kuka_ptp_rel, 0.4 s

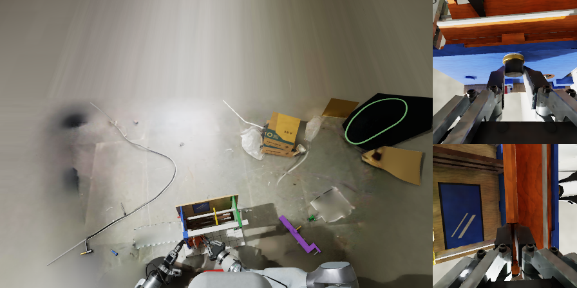R joints -34 60 -73 86 -144 -24 -35, 353 105 172, 67 70 -26, -72 70 0, 5. L joints 54 -50 59 -52 34 9 -79, 338 196 130, 83 -55 5, 8 2 -100, 21. Camera 41 14 1564, 50 2 -87, 1 -100 -2

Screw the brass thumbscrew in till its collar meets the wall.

R: GRIP(0.0)
L: PTP_REL {A1 -0.10, A2 -0.54, A3 -0.19, A4 1.26, A5 0.31, A6 -1.54, A7 -1.46}
L: GRIP(39.9)
